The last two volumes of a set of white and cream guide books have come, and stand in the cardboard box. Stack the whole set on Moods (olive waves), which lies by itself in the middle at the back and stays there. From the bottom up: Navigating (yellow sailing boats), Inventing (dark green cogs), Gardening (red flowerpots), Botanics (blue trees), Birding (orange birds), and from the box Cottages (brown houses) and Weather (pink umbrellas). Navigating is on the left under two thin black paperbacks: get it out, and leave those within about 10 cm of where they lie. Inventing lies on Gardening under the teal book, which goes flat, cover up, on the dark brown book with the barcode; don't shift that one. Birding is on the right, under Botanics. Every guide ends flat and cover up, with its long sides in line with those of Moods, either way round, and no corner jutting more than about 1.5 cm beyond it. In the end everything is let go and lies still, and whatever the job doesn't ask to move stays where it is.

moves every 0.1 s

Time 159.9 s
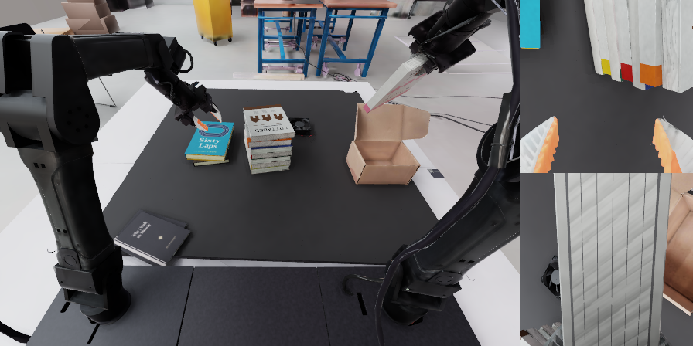C544 R586544380516576563552548429022 L466586389554581521583444500048

R477503514504479481490
R478502516504479480490
R478502516505479480490
R477501516505479480490
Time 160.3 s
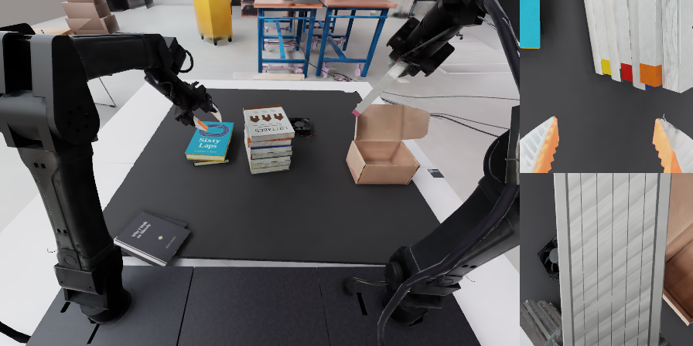C544 R577545383512572568574539445022 L466586389554581521583444500048

R477501515506480480490
R476500515507480479490
R476500516507480479490
R476499516508481479490
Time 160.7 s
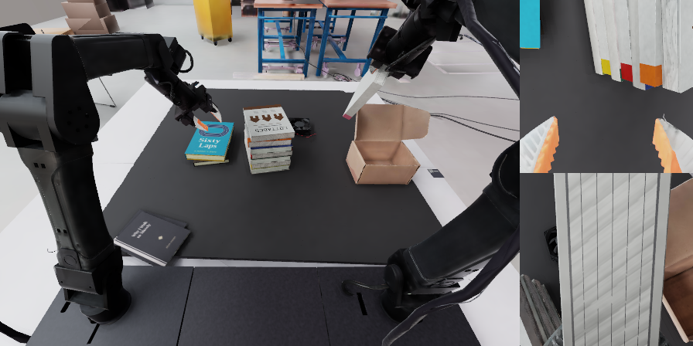C544 R568547385509569572590526464022 L466586389554581521583444500048

R476498517509481479490
R476498516509481479490
R476497516509482479490
R475496516510482480490
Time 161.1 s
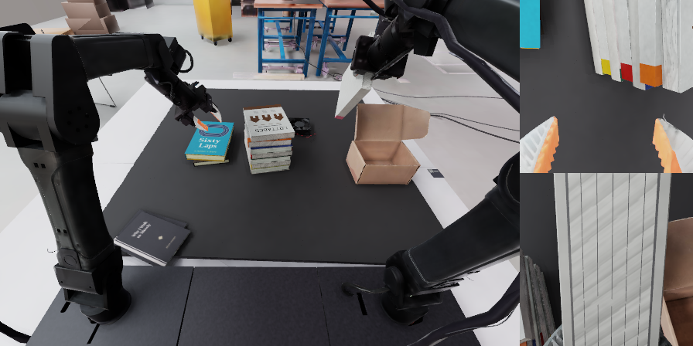C544 R559549387505564576598510485022 L466586389554581521583444500048

R475496516510482480490
R474496516511482479490
R474497516511482479490
R473498517511483479490
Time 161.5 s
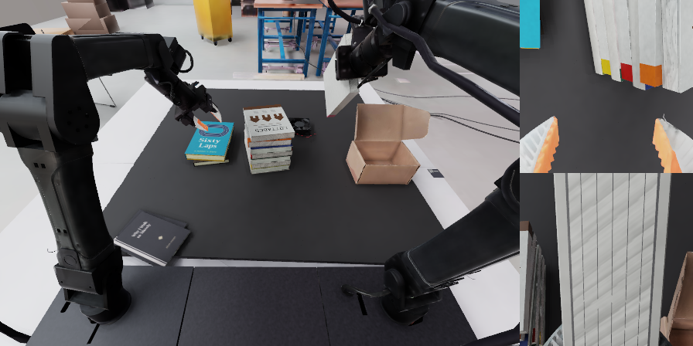C544 R550551389500560580599491506022 L466586389554581521583444500048

R472500518511483479490
R472502520511483479490
R471504520511483479490
R470506521511484479490
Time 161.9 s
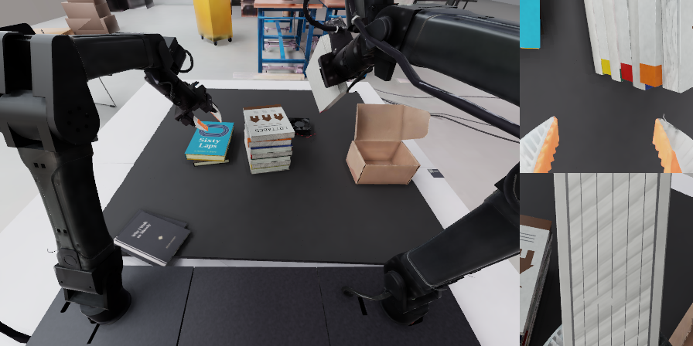C544 R541551391495554584593471524022 L466586389554581521583444500048

R469507521511484478490
R469508521511484478490
R469507520512485479490
R469505519513485479490
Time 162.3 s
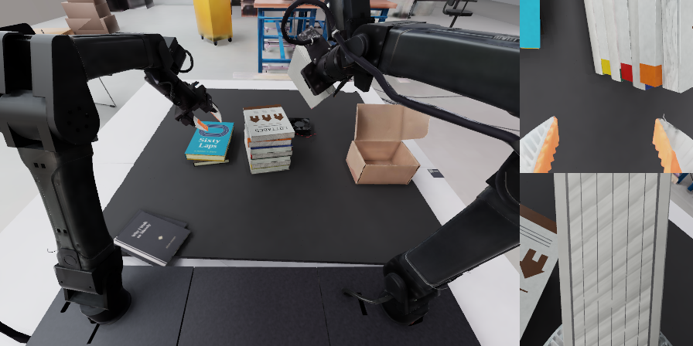C544 R532553394490549586579451537022 L466586389554581521583444500048

R468504519514485479490
R468504519514485479490
R468504519515485480490
R468504518515486480490
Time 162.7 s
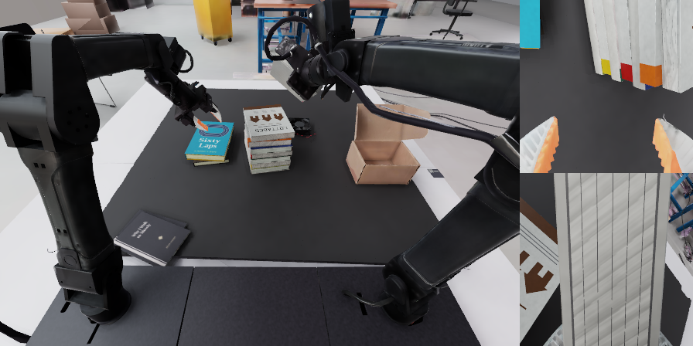C544 R523555397484543589560433544022 L466586389554581521583444500048

R467507517515486480490
R467508517516486480490
R469513516517486480490
R472516515517487480490
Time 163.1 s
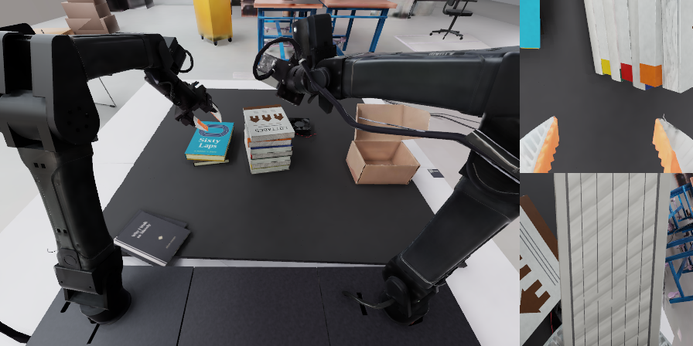C544 R514559399478538590537418543022 L466586389554581521583444500048

R476520513518487480490
R478522512518486481490
R483523509519486482490
R486521508518486483490
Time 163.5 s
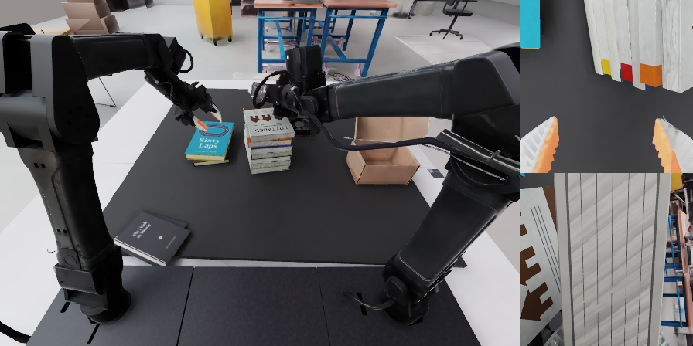C544 R510567401475534591516409538022 L466586389554581521583444500048

R489513507516489488490
R490508507514491492490
R491505506512493496490
R493506505510495498490
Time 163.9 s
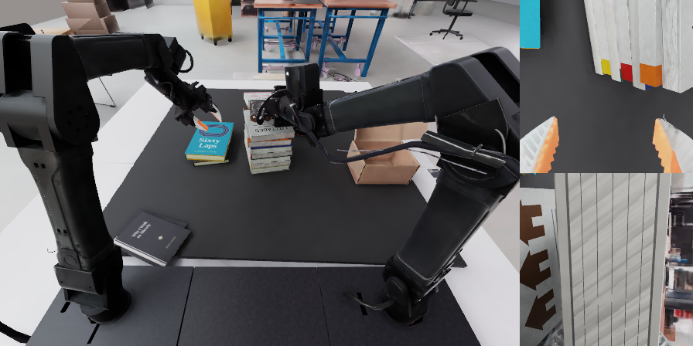C544 R508573401470530591500405531022 L466586389554581521583444500048

R495509505507496499490
R497510505506497499490
R497510505505497500490
R498510504505498500490
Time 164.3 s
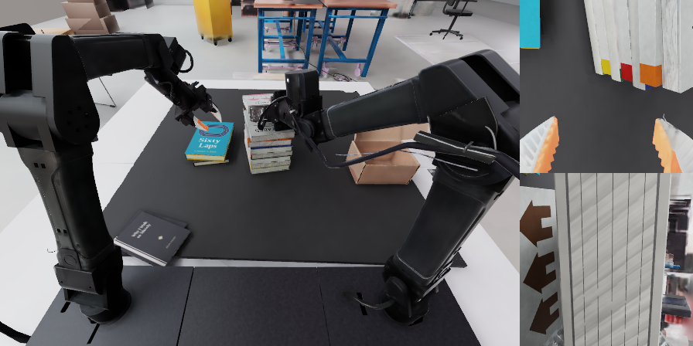C544 R508576401468528590495404528022 L466586389554581521583444500048

R498511504504498500490
R498509504504498500490
R497507504504498501490
R498504504504498502490
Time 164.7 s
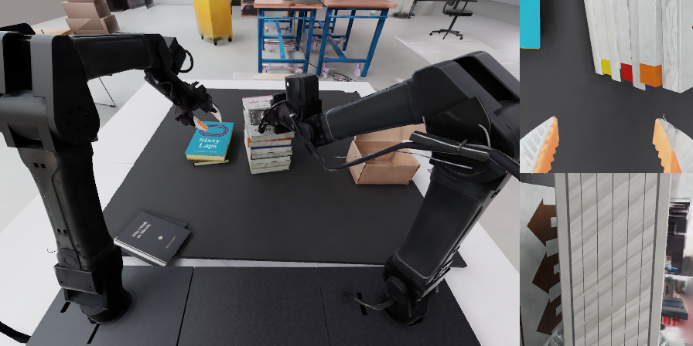C544 R508578401467528590493404527022 L466586389554581521583444500048

R498503504504499502490
R498503504503499502490
R498504504503499502490
R498504503502499502490
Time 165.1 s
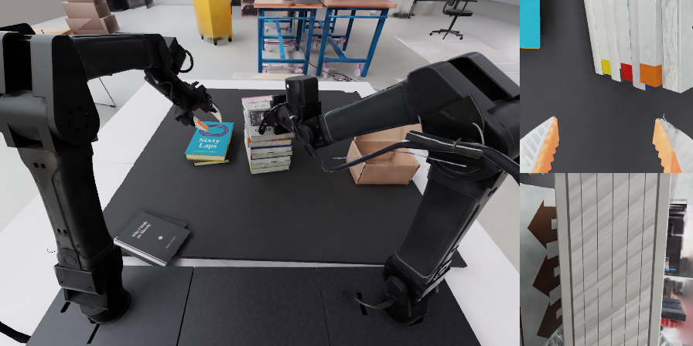C544 R507579401467527590494404526022 L466586389554581521583444500048

R499501502502499502490
R499496501503500502490
R499493501503500502490
R499494501
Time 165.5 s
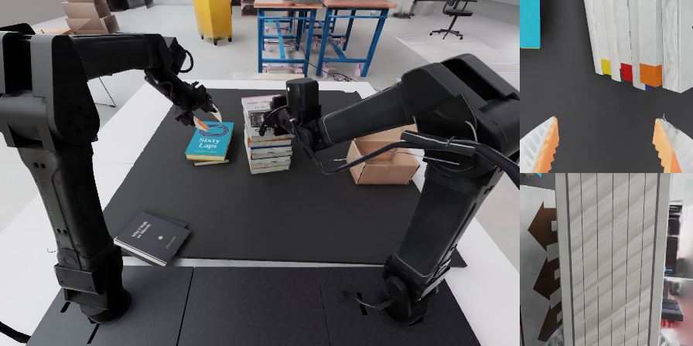C544 R507579402466524591495403524022 L466586389554581521583444500048

R500498500
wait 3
R501508501499499500490
R502515502
R503519503498498500490
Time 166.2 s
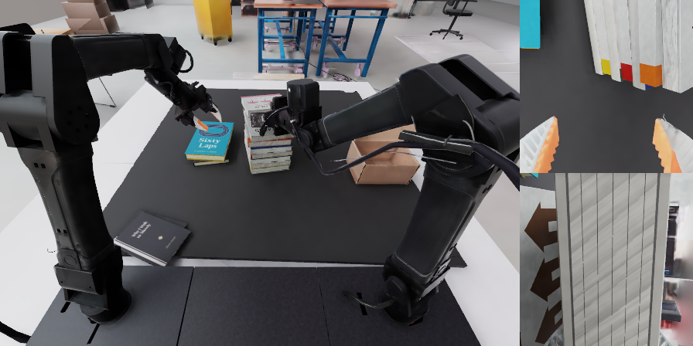C544 R507580402465524591495403524022 L466586389554581521583444500048

R503522503498498500490
R502512500492498499514
R501501498487498498508
R502503495479499496514
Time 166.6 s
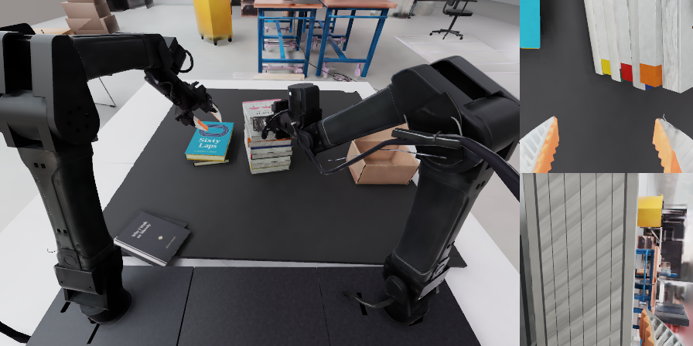C544 R508583403464528589494404528032 L466586389554581521583444500048

R504506491474500495505
R506518485469500494511
R507533480464500492508
R509536472465500492508
